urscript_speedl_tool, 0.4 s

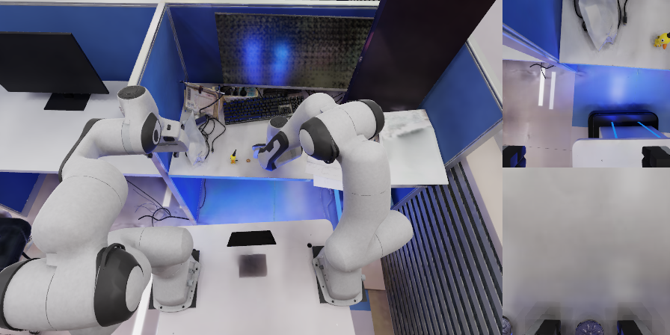R 99 1102 667, 0 100 1, 100 0 3, 36. L -312 787 497, 0 100 -5, 100 0 2, 78. Camera 1115, -1 87 49, 100 1 0

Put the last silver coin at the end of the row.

speedl(in_tool([0.080, -0.005, -0.061, 0.01, 0.00, 0.00]), a=5) # right
rq_move(139) # right
speedl(in_tool([0.000, 0.000, 0.000, 0.00, 0.00, 0.00]), a=5) # left
rq_move(1) # left
